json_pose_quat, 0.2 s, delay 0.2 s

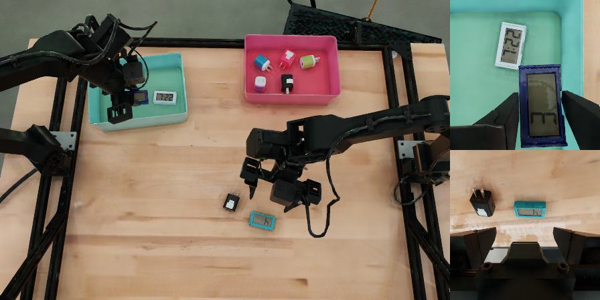R -94 -76 79, -51 26 -82, -30 -95 -11, 79. L 156 255 100, 6 -33 -94, -98 -17 0, 33. Camera -224 27 899, 29 0 -96, 2 -100 0
{"right": {"position": [-0.094, -0.076, 0.079], "rotation": [0.099, -0.945, 0.130, 0.285], "gripper": 0.079}, "left": {"position": [0.156, 0.255, 0.100], "rotation": [0.111, 0.755, -0.633, 0.130], "gripper": 0.033}}

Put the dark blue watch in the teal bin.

{"right": {"position": [-0.106, -0.072, 0.063], "rotation": [0.120, -0.947, 0.070, 0.290]}, "left": {"position": [0.185, 0.268, 0.028], "rotation": [0.105, 0.773, -0.611, 0.135], "gripper": 0.000}}
